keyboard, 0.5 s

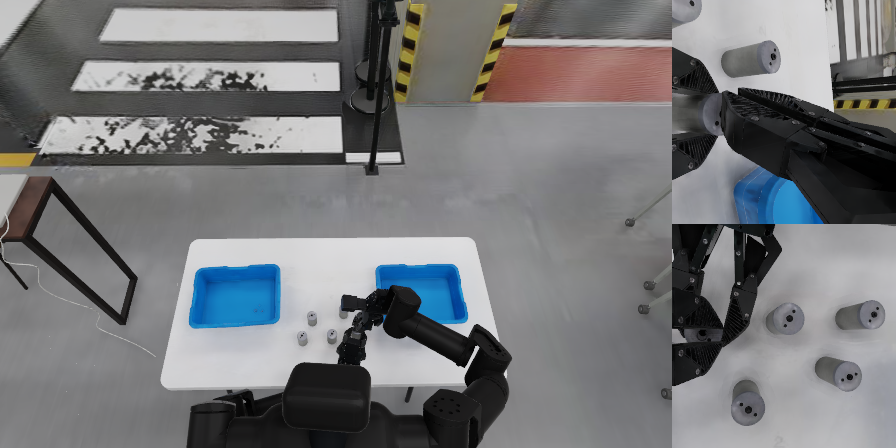R 91 1371 505, -34 94 0, -1 -1 100, 11. L 95 1418 499, 22 46 86, 97 0 -25, 35. Camera 1458, 1 83 56, 100 -1 0

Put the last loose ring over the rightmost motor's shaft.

R> f2 s1 x6 L> x7
